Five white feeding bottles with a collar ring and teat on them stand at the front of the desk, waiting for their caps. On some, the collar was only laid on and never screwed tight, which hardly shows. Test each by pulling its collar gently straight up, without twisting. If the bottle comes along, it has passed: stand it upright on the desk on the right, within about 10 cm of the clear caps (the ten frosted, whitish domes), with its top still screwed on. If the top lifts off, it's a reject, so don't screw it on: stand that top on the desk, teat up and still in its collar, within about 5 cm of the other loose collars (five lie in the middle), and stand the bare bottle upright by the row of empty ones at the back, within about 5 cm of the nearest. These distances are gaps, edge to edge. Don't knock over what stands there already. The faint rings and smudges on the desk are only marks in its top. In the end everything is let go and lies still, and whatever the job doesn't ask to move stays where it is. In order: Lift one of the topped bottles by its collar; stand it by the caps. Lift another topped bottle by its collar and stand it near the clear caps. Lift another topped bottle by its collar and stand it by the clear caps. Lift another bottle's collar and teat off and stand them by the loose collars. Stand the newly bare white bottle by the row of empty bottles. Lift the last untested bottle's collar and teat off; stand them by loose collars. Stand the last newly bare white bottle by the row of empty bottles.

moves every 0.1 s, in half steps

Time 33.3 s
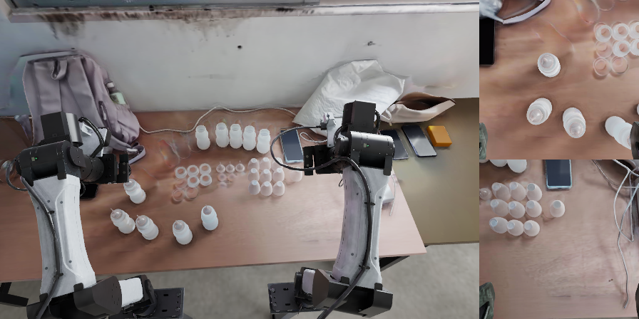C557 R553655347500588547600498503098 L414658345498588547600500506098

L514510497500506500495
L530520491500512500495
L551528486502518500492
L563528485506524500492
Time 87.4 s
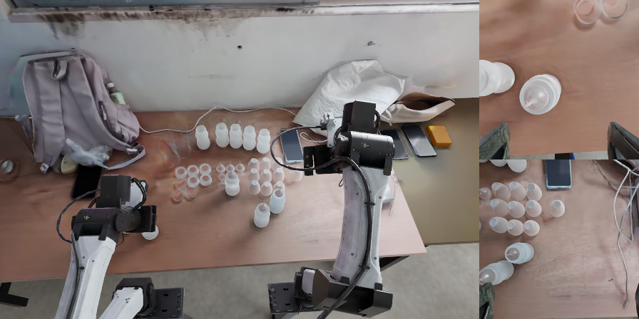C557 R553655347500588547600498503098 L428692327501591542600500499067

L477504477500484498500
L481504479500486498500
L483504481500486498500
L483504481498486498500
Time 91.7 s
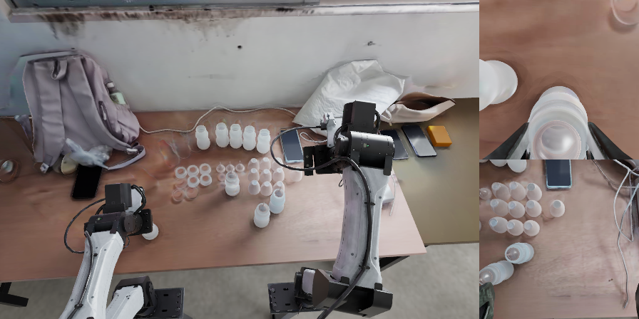C557 R553655347500588547600498503098 L422710332496591541599498512038

L498484508
L498468510
L498460510
L498446510
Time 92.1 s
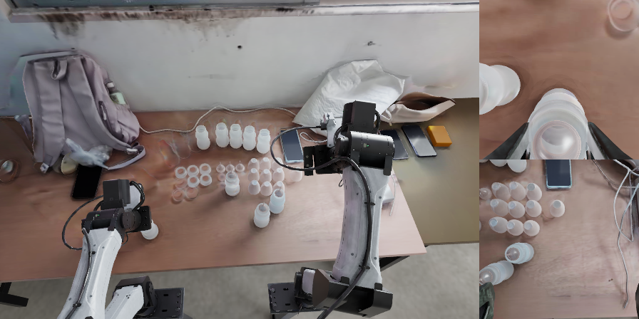C557 R553655347500588547600498503098 L422707333496591542599498512038

L498436508
L497432530
L494436552
L494460542
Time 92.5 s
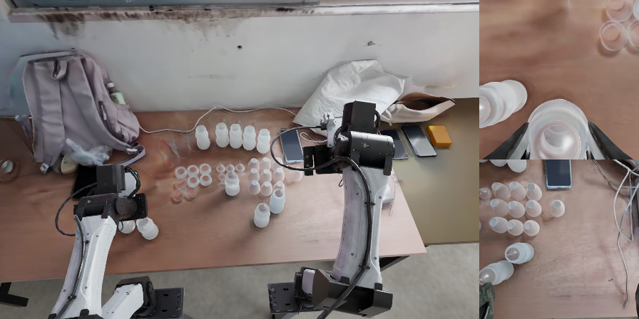C557 R553655347500588547600498503098 L421696339496591542599498512038

L497480518
L500490500
L500490500
L500492498
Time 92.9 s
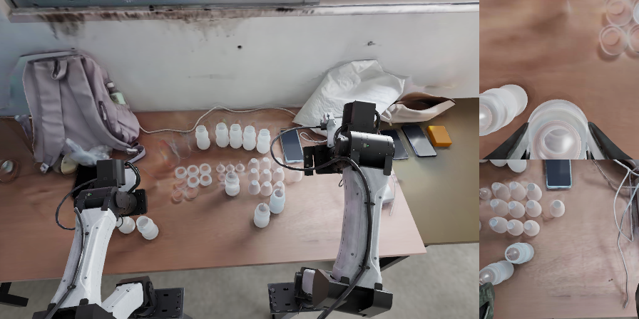C557 R553655347500588547600498503098 L421696340496591541599498512038

L498492498
L500492500
L500494500
hold
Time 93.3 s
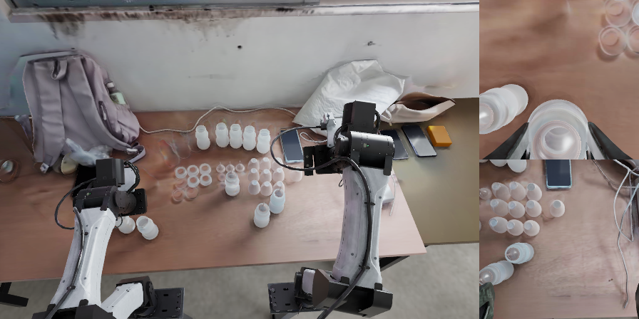C557 R553655347500588547600498503098 L421695340496591541599498512038

hold
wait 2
L509500512500506500500
L521500527502510500500
L534512544500516500500
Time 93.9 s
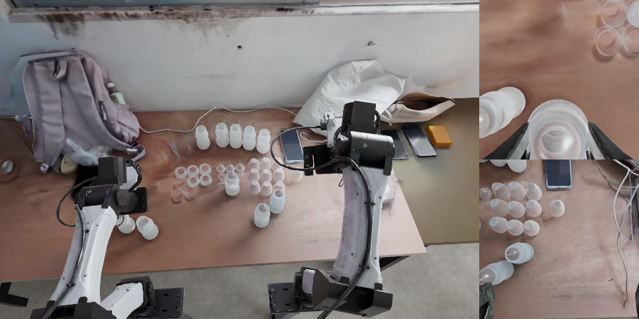C557 R553655347500588547600498503098 L422695341497591541599498510038

L541526556500520500500
L543538556500518500500
L542546554500518500500
L540554548500516500500
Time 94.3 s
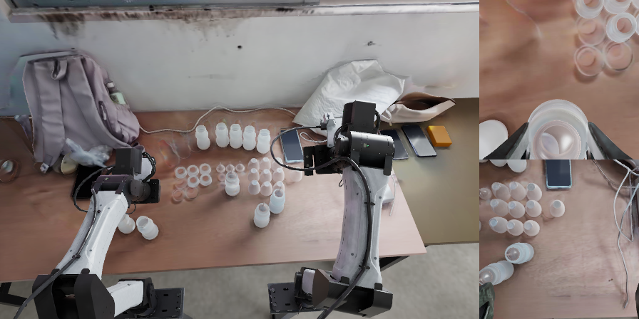C557 R553655347500588547600498503098 L430699352502590543600498499038

L538564542496514500500
L538574534494514502500
L537582528492514502500
L535588522490512502500
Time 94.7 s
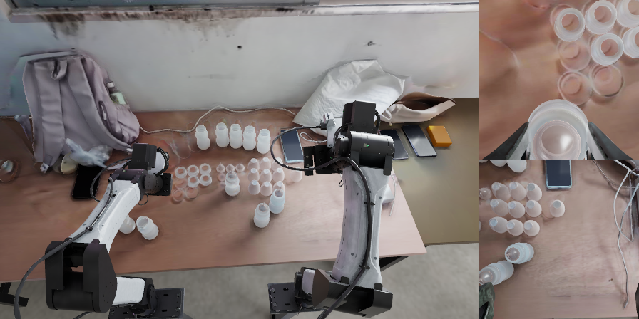C557 R553655347500588547600498503098 L436707362505589545600498492038

L531592517490512502500
L529594515490510502500
L526590509490510502500
L518576497490508502500
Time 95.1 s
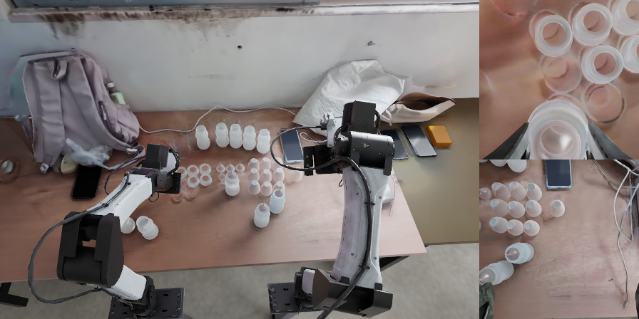C557 R553655347500588547600498503098 L441717368507589544599498487038

L513568489490506502500
L509564486492506502500
L509564486492504502500
L505560482490504504500
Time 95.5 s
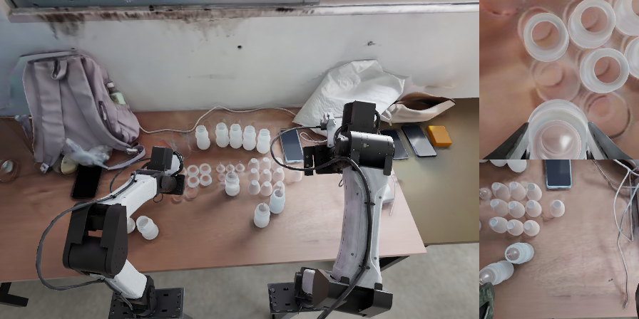C557 R553655347500588547600498503098 L442722370508589545599498486038

L503554478490504504500
L501550478492504502500
L501548476492502502500
L501550476492502502500
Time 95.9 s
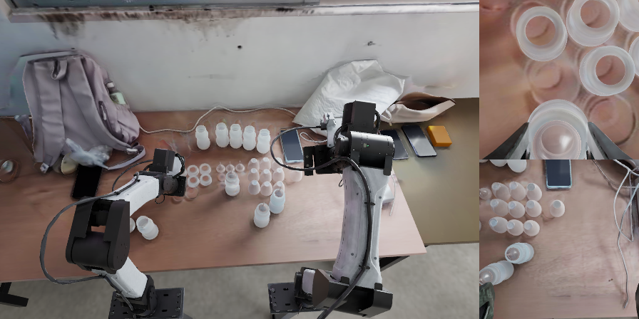C557 R553655347500588547600498503098 L443726370508589544599498486038

L499550476492502502500
L499546476492502502500
L499540474490502502500
L499534476492502502500
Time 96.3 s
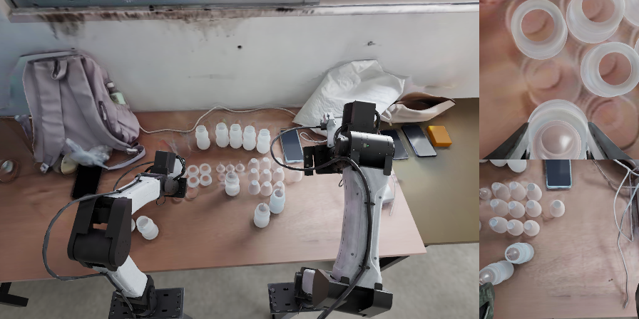C557 R553655347500588547600498503098 L443728370508589544599498486038

L499532476492502502500
L499532476492502502500
L499532476492502502500
L501526480494502502500
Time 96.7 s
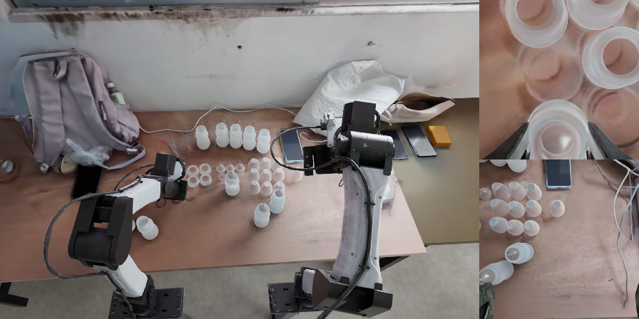C557 R553655347500588547600498503098 L443731368508591542599498486038

L500514490
L500504496
hold
hold
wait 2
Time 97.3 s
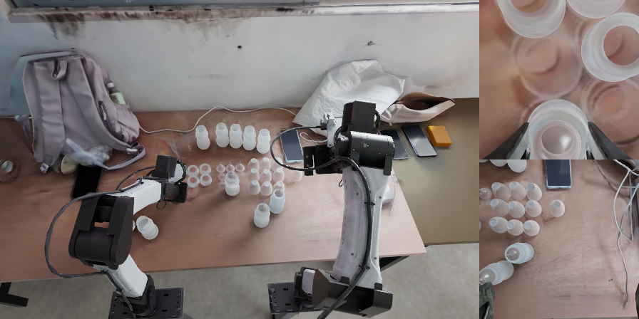C557 R553655347500588547600498503098 L443732367508591541599498485038

L500500500500502500529
L500500500500500500529
L500492498500500500516
L498482496
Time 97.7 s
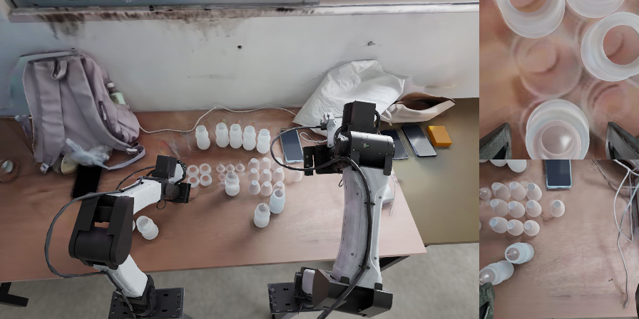C557 R553655347500588547600498503098 L443732367508591541599499485065

L497462488
L497440484
L491418480510498498500
L485412475516496497500
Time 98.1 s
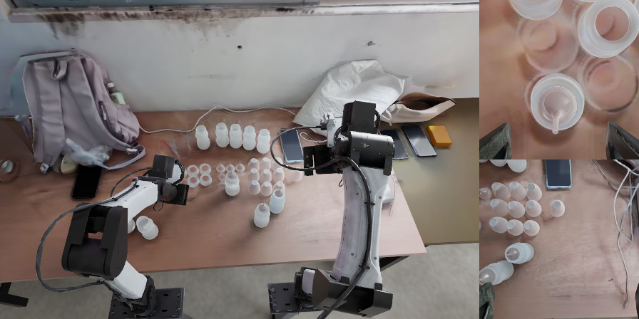C557 R553655347500588547600498503098 L442726362507591540599499485065

L476418463520494497500
L470432449516492497500
L463442440516490497500
L461446442518488497500
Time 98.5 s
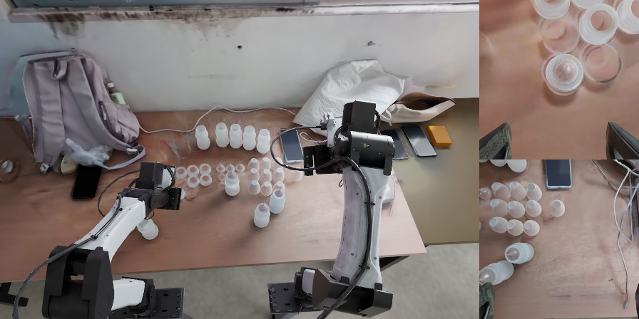C557 R553655347500588547600498503098 L438715354507587549599499487065

L459448440518488499500
L459450438518488499500
L459452438518486499500
L459454438516484499500
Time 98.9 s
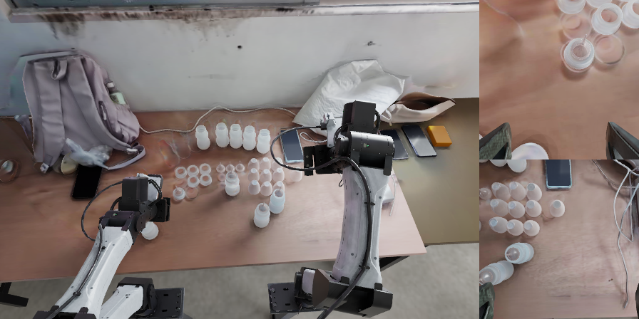C557 R553655347500588547600498503098 L433706343505581559600499493065

L461458438514484499500
L463464444510484498500
L472472459508486498500
L476478465504488500500
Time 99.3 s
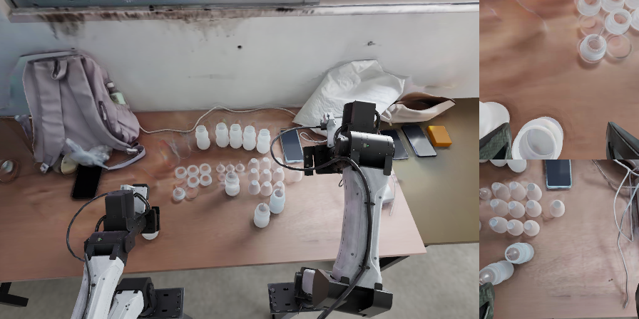C557 R553655347500588547600498503098 L427700335500577564600499501065

L479484467500488500500
L479484469502488500500
L481480477504488500500
L483478481504490498500
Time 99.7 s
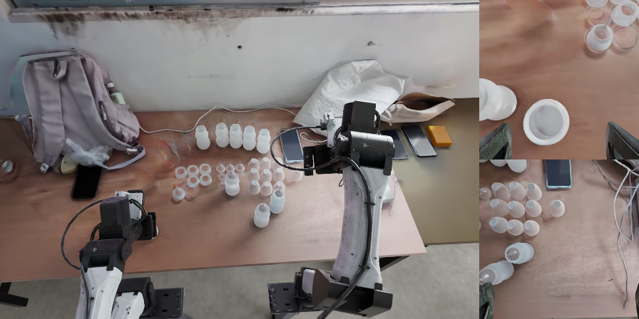C557 R553655347500588547600498503098 L426700330498577563600499504065

L485480483504490498500
L487478485506492498500
L487474485506492500500
L487476485504492500500
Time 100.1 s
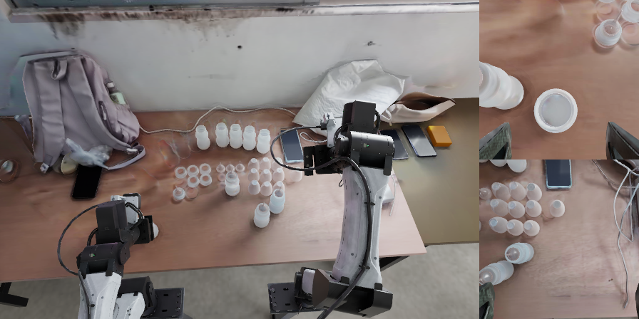C557 R553655347500588547600498503098 L423700328495578563600499508065

L490476492506494500500
L492472498508496500500
L494474500506496500500
L494476500506496500500
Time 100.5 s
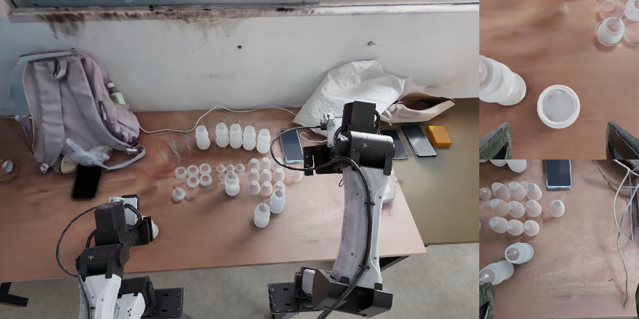C557 R553655347500588547600498503098 L423700326494578562600499510065

L496474500506496500500
L496474500506498500500
L496476502506498498500
L498484502
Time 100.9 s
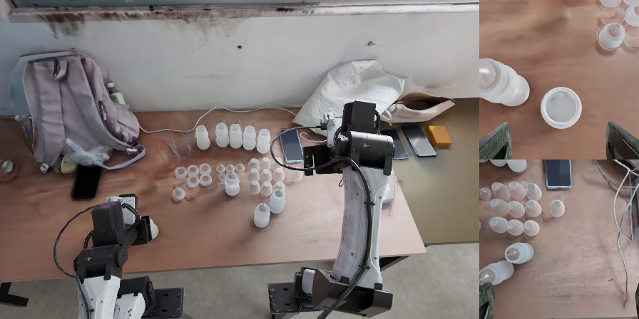C557 R553655347500588547600498503098 L422697326493577563599499511065

L500492500
L504496500
L504498500
hold
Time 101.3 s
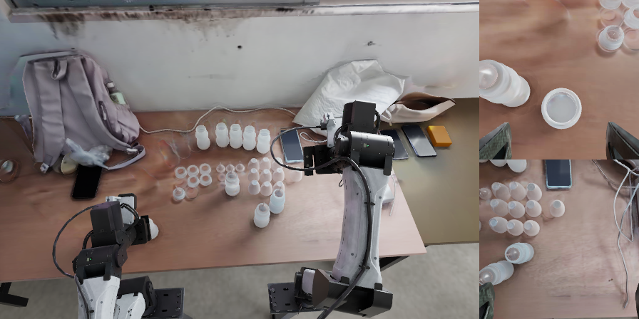C557 R553655347500588547600498503098 L422696326494577564599499511065

hold
hold
hold
L500516510
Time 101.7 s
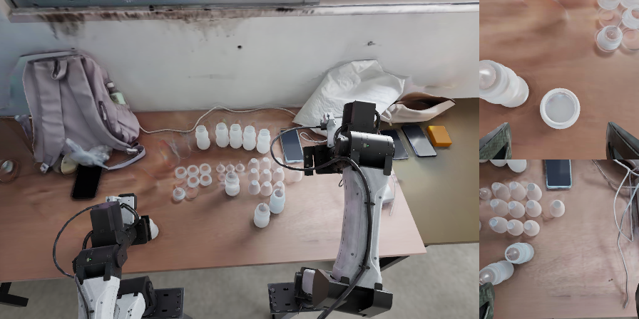C557 R553655347500588547600498503098 L422696326494577564599498511065

L497532522
L497544526
L499564516490500500500
L499572514490500500500
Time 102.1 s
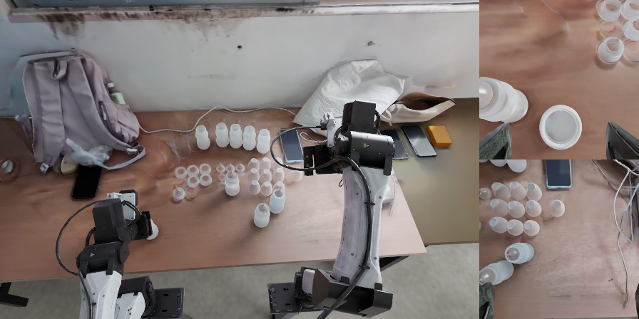C557 R553655347500588547600498503098 L422698331494574567599499511065

L499574516492500500500
L500572506490498500500
L502568496488498499500
L500556492490498500500
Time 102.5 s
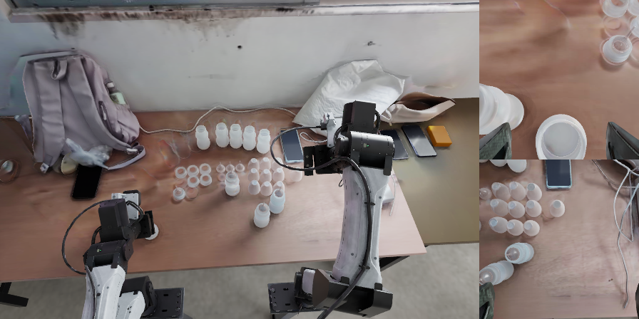C557 R553655347500588547600498503098 L421705334494574567599499511065

L500550492490498500500
L500542492492498500495
L500536492492498500495
L500532490492498500492
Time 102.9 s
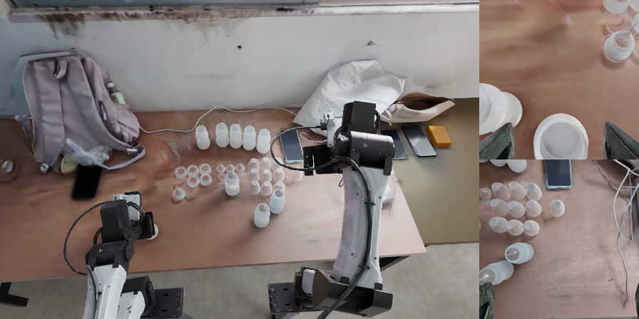C557 R553655347500588547600498503098 L421706334494574567599499511061

L500530492492498500492
L500530492492498500492
L500530492492498500492
L500526492494498500492
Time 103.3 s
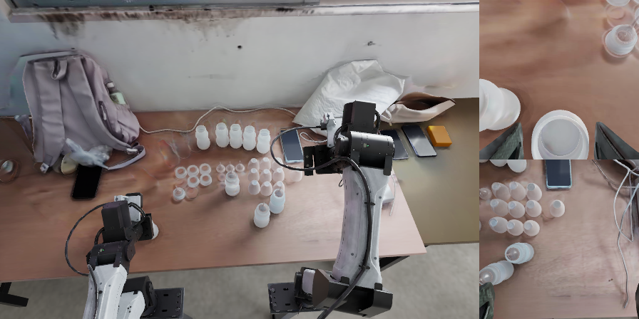C557 R553655347500588547600498503098 L422709333494576565599498510048

L500516496496498500492
L500506498498498500492
L498502500500498500492
L498500500500498500492
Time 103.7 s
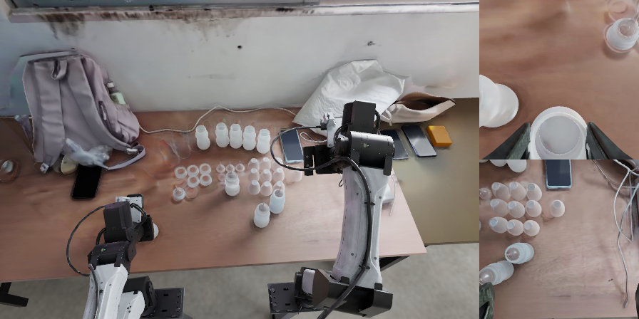C557 R553655347500588547600498503098 L422710333494576564599499511038

L498500500500500500492
L500500500500500500492
L500500500500500500492
L500500500500500500495
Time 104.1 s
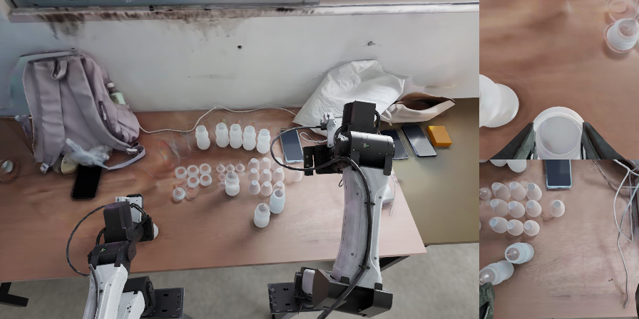C557 R553655347500588547600498503098 L422710333494576564599499511032

L500500500500500500495
L500492502500500500506
L500484504
L500466506
L500448506
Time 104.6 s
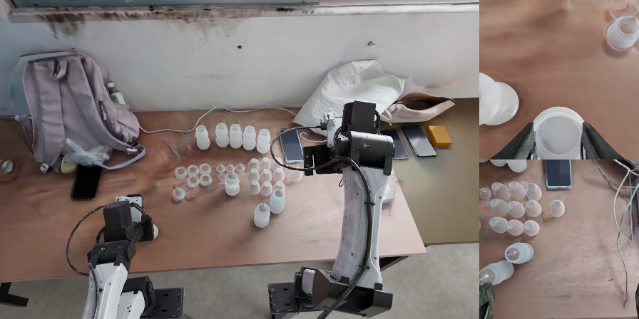C557 R553655347500588547600498503098 L422710333494577563599499511032

L500430508
L497416514508500500500
L497434514508500500500
L500454510508500500500
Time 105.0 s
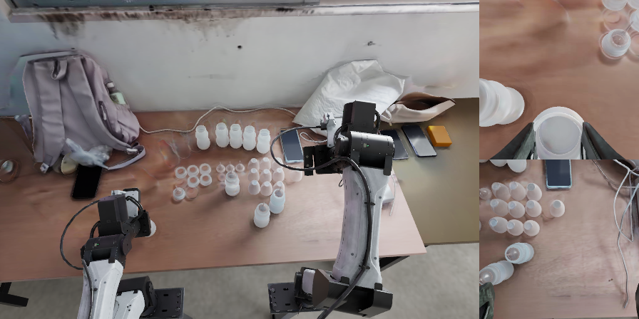C557 R553655347500588547600498503098 L422702333494578563599499511032

L500472506
L500474506
L500474506
L500474506
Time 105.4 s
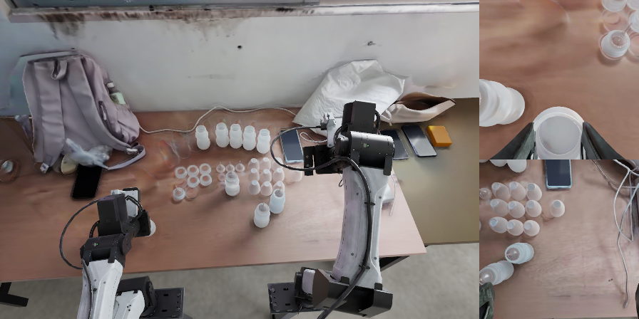C557 R553655347500588547600498503098 L422701333494577563599499511032

L500478506
L500484504
L500492500
hold
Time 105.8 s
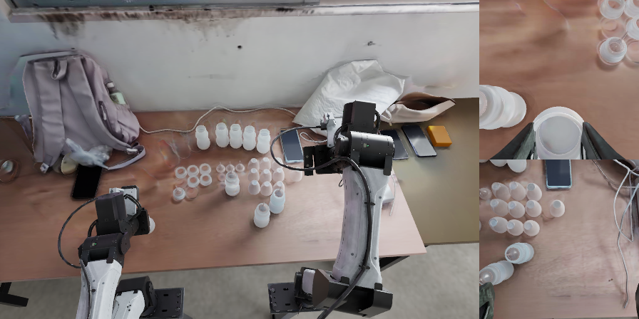C557 R553655347500588547600498503098 L422699334494576564599499511032

hold
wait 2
L503492516500502500500
L505486532500504500500
L507486556498506500500
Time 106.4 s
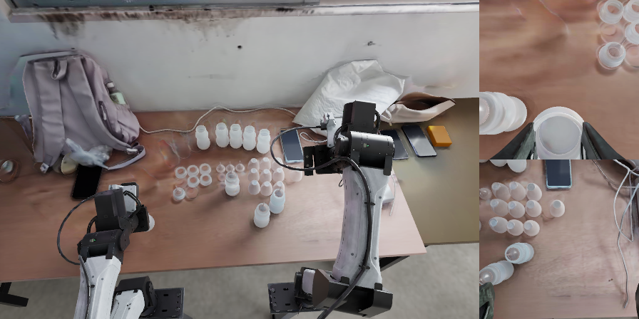C557 R553655347500588547600498503098 L422697337494576564599499510032

L509488572500506500500
L510492581500506500500
L510494581500506500500
L512494583500506500500
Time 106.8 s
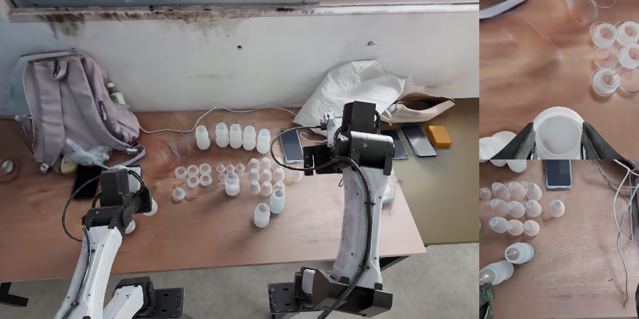C557 R553655347500588547600498503098 L423696348497577564600499507032

L516496583500506500500
L518496581500508500500
L518496581502506500500
L520498583502506500500
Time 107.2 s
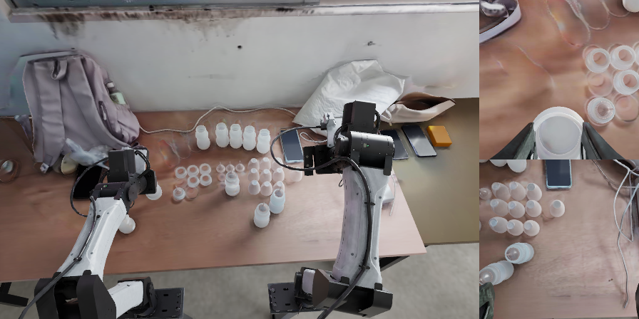C557 R553655347500588547600498503098 L425695364499577564600499503032

L522498581500508500500
L524500581500506500500
L526500581500508500500
L532504582502508500500
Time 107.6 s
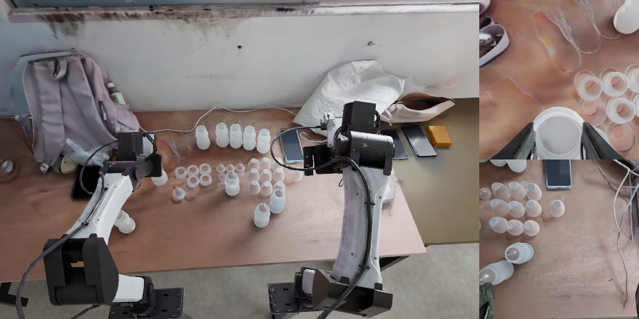C557 R553655347500588547600498503098 L429694377502577563600499499032

L532506582502508500500
L536508580500508500500
L536510578500508500500
L539512576500508500500
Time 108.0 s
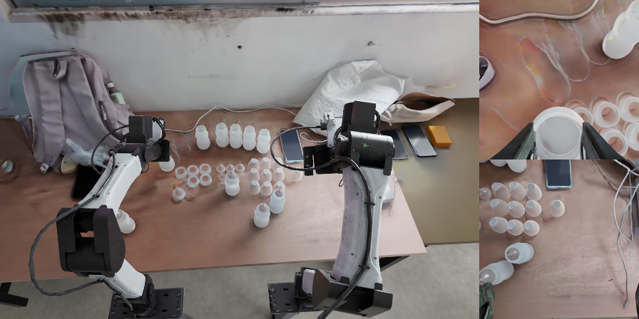C557 R553655347500588547600498503098 L434694390505577564600499494032

L541516574500508500500
L543522574498508500500
L545528570498508500500
L545538564498508500500
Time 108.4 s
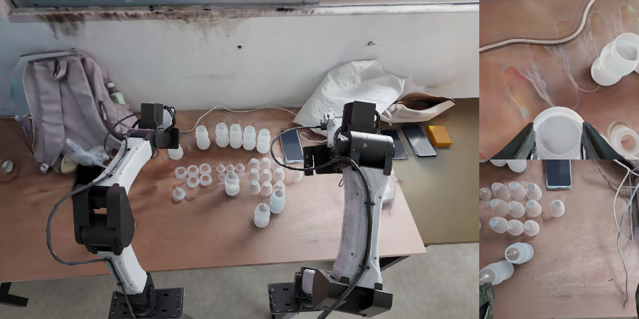C557 R553655347500588547600498503098 L441696403508576564599499490032

L542544554496506500500
L532538540
L525540529498504500500
L517540521
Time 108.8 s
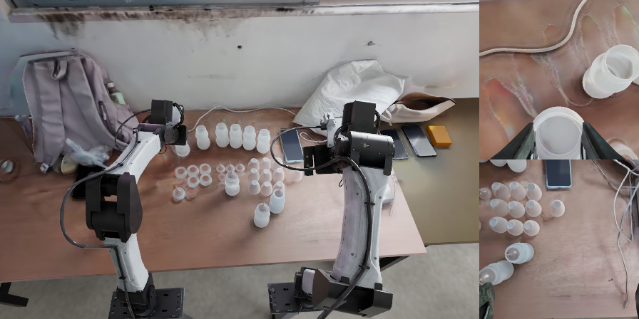C557 R553655347500588547600498503098 L445701409509577563599498487032

L515542519
L515540513
L512536509
L510534506
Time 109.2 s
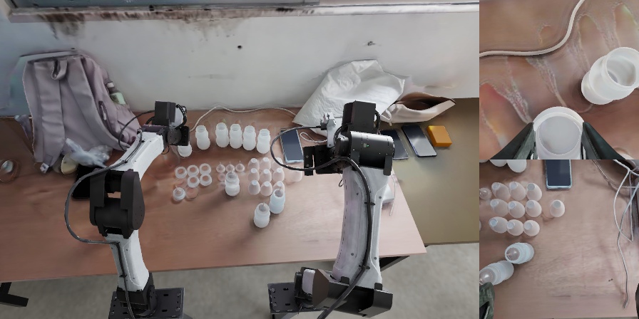C557 R553655347500588547600498503098 L446704411510577563599498487032

L506538502
L506544498
L504552494
L504556490492500502500
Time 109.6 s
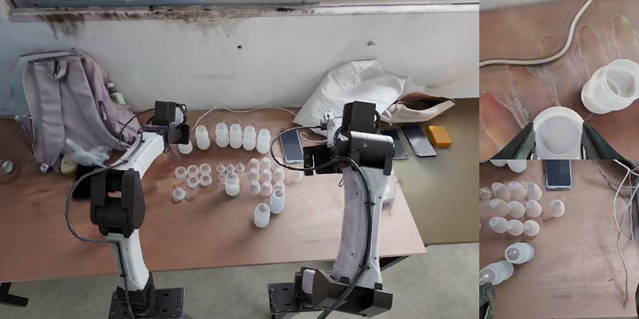C557 R553655347500588547600498503098 L447703413510574566599498487032

L505558486490500502500
L505556484490500502500
L505552486490502502500
L505550484490502502500
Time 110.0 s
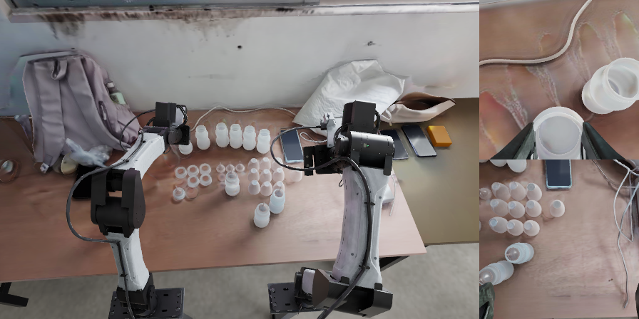C557 R553655347500588547600498503098 L447704413510575566599499487032

L505548486490502502500
L503548486490500502500
L503542488492500502500
L502524492
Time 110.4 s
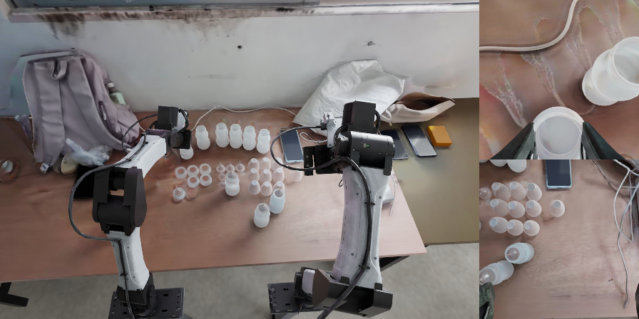C557 R553655347500588547600498503098 L447710412510577563599499486032

L502506496
hold
hold
hold
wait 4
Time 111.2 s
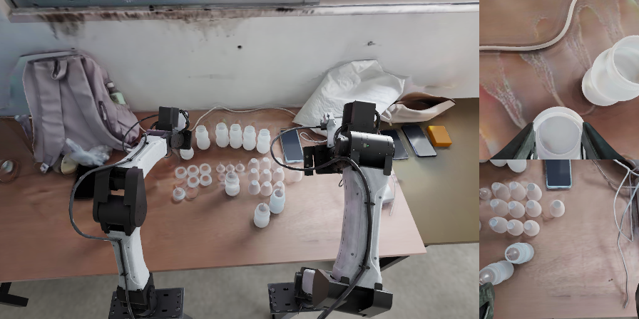C557 R553655347500588547600498503098 L447710412509577563599499487032

L498502498498500500530
L498502498498500500530
L498488496500500500517
L498478496
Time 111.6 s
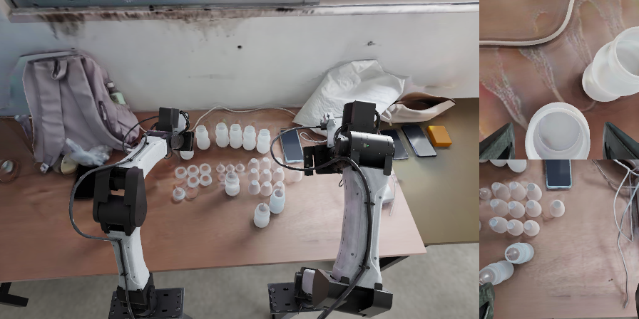C557 R553655347500588547600498503098 L447711411509578562599499487061

L495460484
L493440476
L482424459506498498500
L472414451510496498500
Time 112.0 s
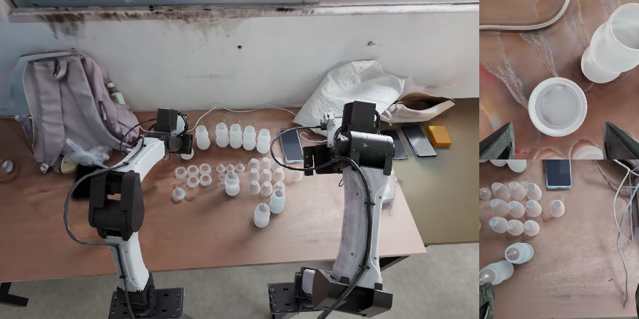C557 R553655347500588547600498503098 L446710406509580559599499487061

L465422438508494498500
L457436436504492500500
L449448434500490500507
L445452435500490500507
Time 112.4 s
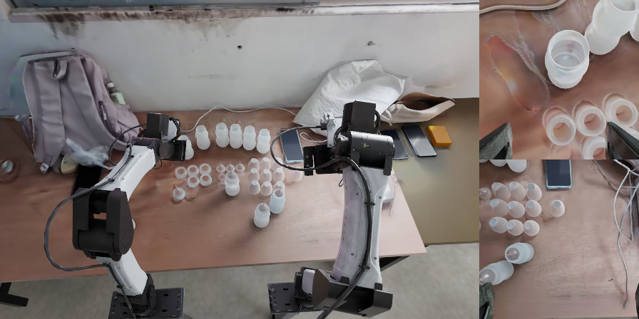C557 R553655347500588547600498503098 L442702394508581558599499489064

L445454435498490500500
L447454436498488500500
L449456434498488500500
L449458434498488502500
